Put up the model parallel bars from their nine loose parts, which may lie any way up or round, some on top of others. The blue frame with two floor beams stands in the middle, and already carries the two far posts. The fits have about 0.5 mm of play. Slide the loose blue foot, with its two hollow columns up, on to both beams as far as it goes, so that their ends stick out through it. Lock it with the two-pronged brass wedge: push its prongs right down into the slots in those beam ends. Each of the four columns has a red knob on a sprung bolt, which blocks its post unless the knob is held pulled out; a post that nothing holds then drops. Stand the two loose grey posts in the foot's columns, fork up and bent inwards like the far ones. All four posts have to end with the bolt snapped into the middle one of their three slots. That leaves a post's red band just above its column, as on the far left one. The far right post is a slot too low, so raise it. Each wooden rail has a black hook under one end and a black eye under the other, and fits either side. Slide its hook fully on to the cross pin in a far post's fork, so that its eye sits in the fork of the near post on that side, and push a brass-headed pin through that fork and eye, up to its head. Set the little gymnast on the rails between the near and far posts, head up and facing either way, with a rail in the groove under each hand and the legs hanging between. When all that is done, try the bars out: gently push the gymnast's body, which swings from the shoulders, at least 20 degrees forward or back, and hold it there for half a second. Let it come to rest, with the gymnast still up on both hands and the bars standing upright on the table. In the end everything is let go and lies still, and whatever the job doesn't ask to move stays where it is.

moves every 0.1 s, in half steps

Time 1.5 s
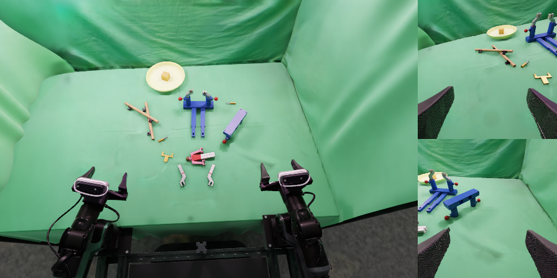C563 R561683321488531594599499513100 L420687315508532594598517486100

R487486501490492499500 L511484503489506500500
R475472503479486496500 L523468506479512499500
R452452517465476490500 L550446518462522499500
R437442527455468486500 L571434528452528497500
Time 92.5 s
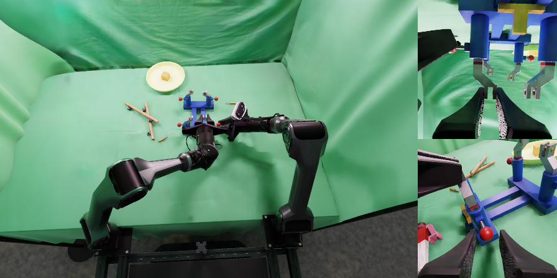C563 R513707372413543523536523591030 L500690373500533594400502499016

R499496499 L501510499
L501510499
L501510499
L501510499
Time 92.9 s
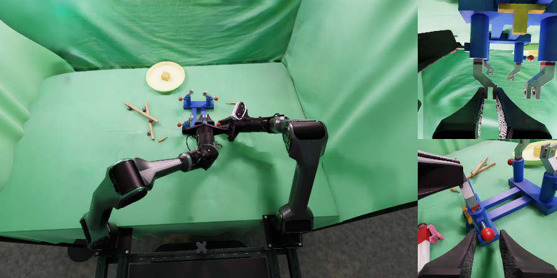C563 R513706372412542523535523591030 L500690373500533594400502499016

L501510499
L501510499
L501508499
L501508499
L500508500
L501508499
L501508499
L500506500
L500506500
L500506500
L501506499
L501506499
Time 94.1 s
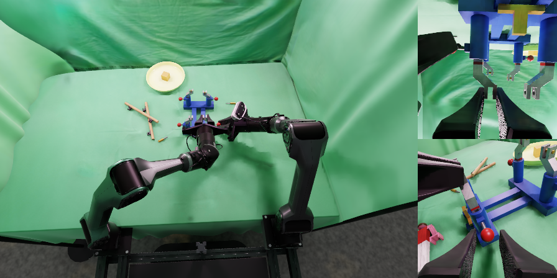C563 R513706372412542523535523591030 L500690373499533594400502498016

L501504499
hold
hold
hold
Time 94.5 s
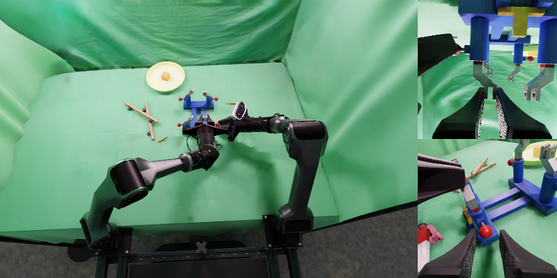C563 R513706372412542523535523591030 L500691373499533594400501498016

R511496497 L500500500500500500514
R524490496 L500500500500500500512
R542482488 L500500500500500500508
R555480484 L497490500
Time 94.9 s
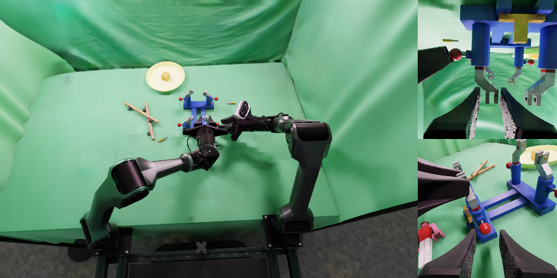C563 R517703372412541524535521591030 L500693373500535594400501499027

R540474514506512497500 L496484493
R522472547514522494500 L497480483
R516454592524540493500 L496474465
R521438624532554490500 L497468449
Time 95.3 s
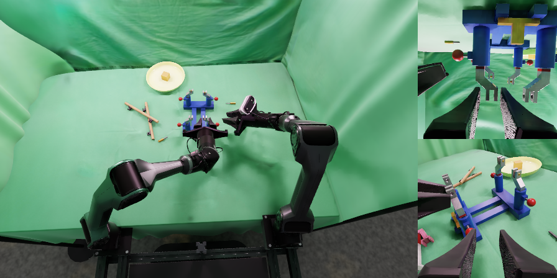C563 R521697380417540539547512587030 L500692370500535593400501500027

R535418638532566490500 L494440466504492490500
R545406637531572491500 L493416487506488480500
R560402621521576496500 L489408506504474453515
R571404607514578500500 L490410513501464428515
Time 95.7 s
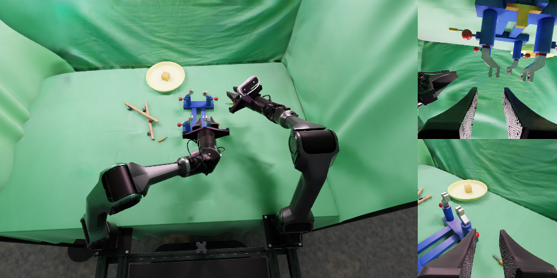C563 R527682401441534573577496564030 L501683366499536593401515493038

R585414581499582507500 L489428517499456412508
R592424560486586514500 L487446518497452407500
R581458524463582526500 L490462518497452407500
R565488494448574536500 L492470517498450405500
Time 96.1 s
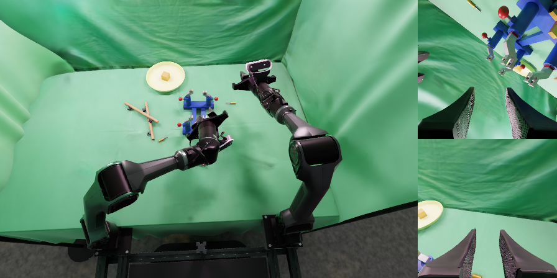C563 R540670410477538590597506522030 L501677369494541591425558469042

R538520470441556540500 L493474518498450405500
R508532463449534537500 L493480513500464435500
R486546449442524544500 L493482516501464436500
R461558437432516554500 L496486516500460429500
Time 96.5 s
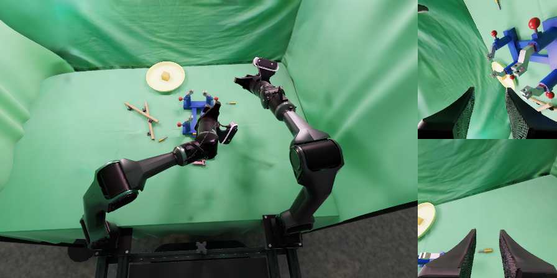C563 R542675404485561578595531493030 L500676371491546588462581455042

R444566425424512566500 L497486520498452414500
R443574432424508571500 L497490523498448408500
R450580442424508577500 L499492524498446408500
R459580462428510581500 L500494525498446408500
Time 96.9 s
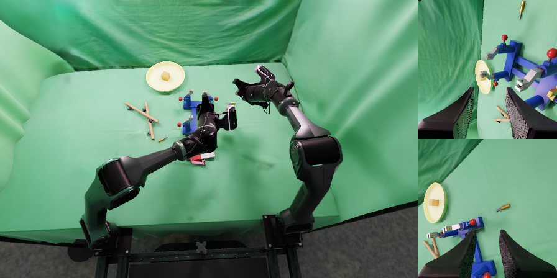C563 R534686394462577551575558468030 L499677373489553584517585450042

R463570478434512587500 L500494525498446408500
R453550507447514591500 L502494530498444408500
R445534530457514595500 L503494534498446408500
R431528544472512577500 L503498540499444409500
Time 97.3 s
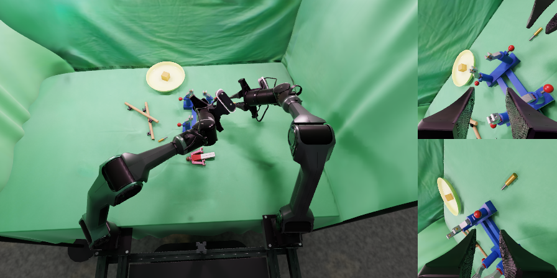C563 R529695395435566537542572444030 L499678377490559580563566460042

R421528546483508560500 L503500542499444409500
R431524533492504534500 L503508554499444409500
R441522520496498518500 L502514564499444409500
R460512506499496510500 L499524572501454425500
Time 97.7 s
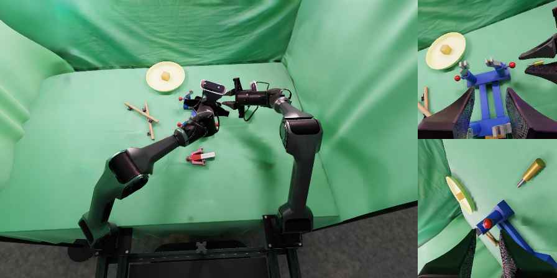C563 R517700402422551536520575437030 L499683386494564576597521489042

R479506502499496504500 L496530575501462439500
R493502499 L496526564503478463500
R497502500 L498518551503488477500
R496504499 L502500530504496487500
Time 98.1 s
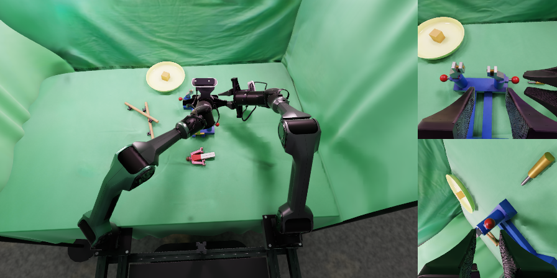C563 R516700402422551536520576438030 L498691395496566575600503503042

R496504499 L503488517506498491500
R497504497 L503482508506498494500
R496502496 L503480508504500496500
R496500496 L501480507
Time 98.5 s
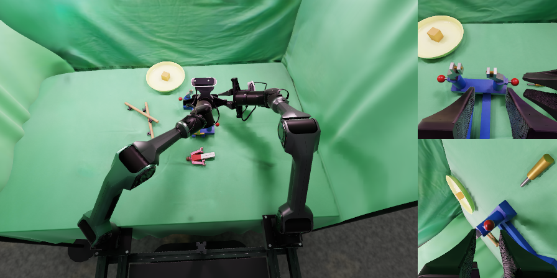C563 R516701402422551536520575437030 L498691395497566575600501504042

R497500497 L501480507
R497500497 L500484506
L499488504
L500492503
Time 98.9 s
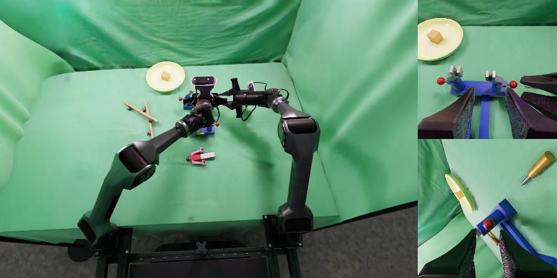C563 R516700402421550535520575437030 L499690396498565576600500503042

L500494500
L500494500
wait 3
R486508506 L500508514
R476516510 L500514525
R470520513 L499522530
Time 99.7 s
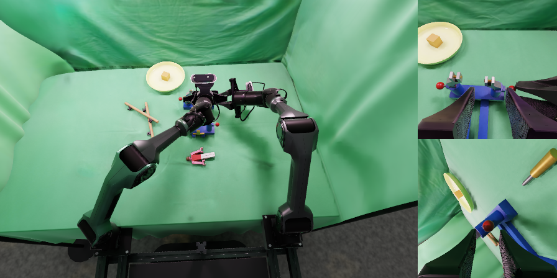C563 R514702402420550534521575437030 L499688399498564577600499503042

R477518511 L497530523
R487510513 L499534518
R497504514501506501500 L502532516
R500502514501506501500 L503530514
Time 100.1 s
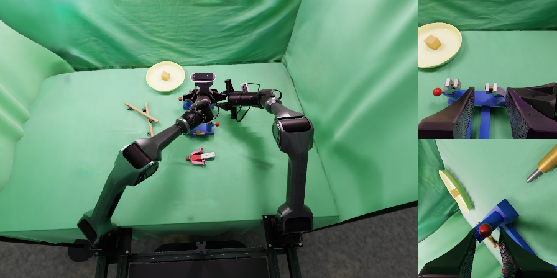C563 R510704403420550533521575437030 L498691402498564577600499503042

R499502513501506501500 L501528513
R500504511 L503526511
R501502510 L503526511499500499500
R501500510 L501526510
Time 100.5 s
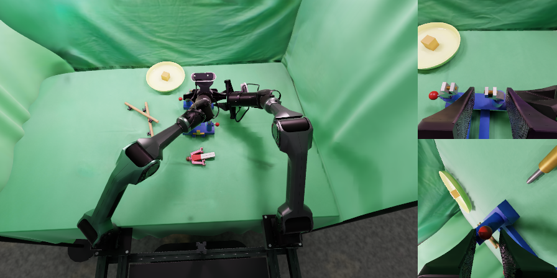C563 R509705403420550533520575437030 L499693404498564577600499503042

R504500510 L501522507
R504500510 L500518506
R504500510 L500514503
R504500507 L500514500
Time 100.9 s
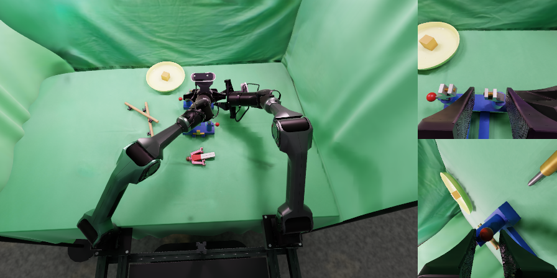C563 R510705404420550534520575437030 L498694405499564577600499503042

R501500504 L500516500
L500514500
L500514500
L500510500
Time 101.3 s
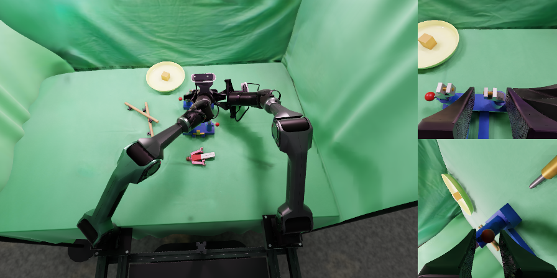C563 R510705404421550535519575437030 L499695405499564577600499503042

L500506500
hold
hold
hold
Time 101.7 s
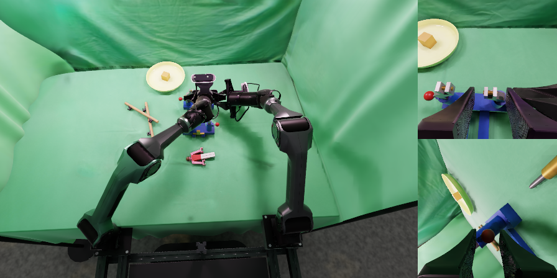C563 R510705404421550535519575437030 L499696405498564577600499503042

R500500500499500499478 L500500500500498500467
R500500500499500499478 L500500500500500500467
R500500500500500500490 L499500499500500500480
R500500500500500500492 L499498499500500500491
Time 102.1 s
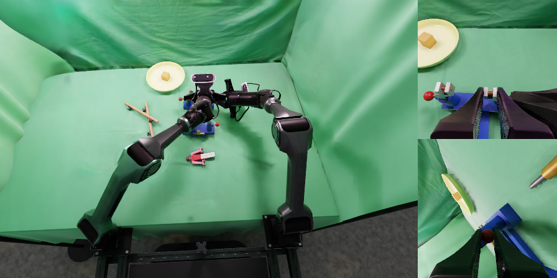C563 R510705404421550535519575437016 L499696405498564577600499503019

R500500500500500500492 L499500499500500500491
R500500500500500500492 L499500499500500500491
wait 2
R506498500
R511498500
